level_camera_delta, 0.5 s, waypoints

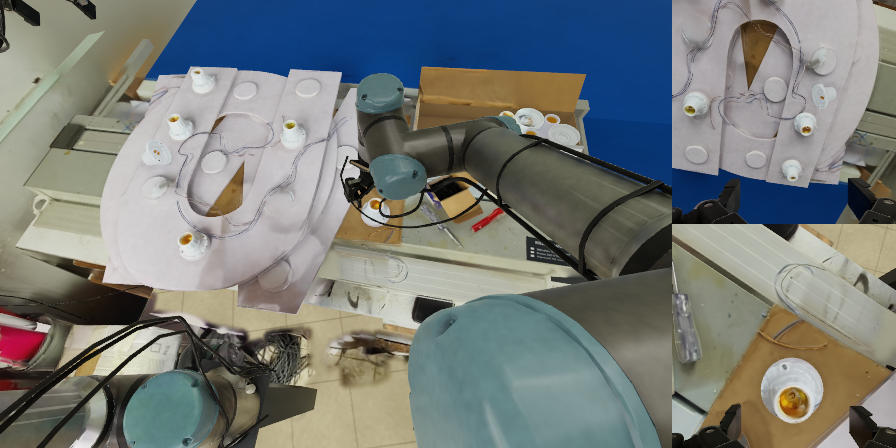R 41 668 413, 0 100 0, -93 0 -37, 88. L -451 268 527, -2 91 42, -100 0 -5, 88. Camera 752, -7 89 46, 100 8 0

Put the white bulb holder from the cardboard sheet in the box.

R500539500500500500484 L500500500500500500501
